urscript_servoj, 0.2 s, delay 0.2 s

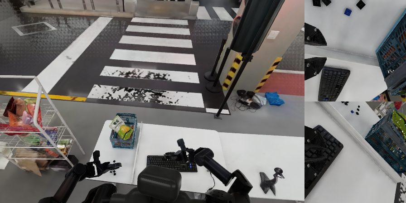R joints -38 -48 57 -97 -68 38 13, 446 -72 134, 26 71 -66, 68 -62 -39, 14. L joints 22 58 8 -99 107 53 2, 339 302 123, 41 -61 -68, 18 -68 71, 23. Camera -101 31 1332, 69 3 -72, 6 -100 2
servoj([-0.6643, -0.8430, 1.0026, -1.6888, -1.1878, 0.6636, 0.2257]) # right
rq_move(218) # right
servoj([0.3843, 1.0076, 0.1359, -1.7211, 1.8612, 0.9204, 0.0269]) # left
rq_move(194) # left

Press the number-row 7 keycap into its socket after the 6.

servoj([-0.7046, -0.7933, 0.9895, -1.5820, -1.2641, 0.8075, 0.0770]) # right
rq_move(255) # right
servoj([0.4067, 0.9774, 0.1337, -1.7540, 1.7397, 0.8898, 0.1201]) # left
rq_move(192) # left
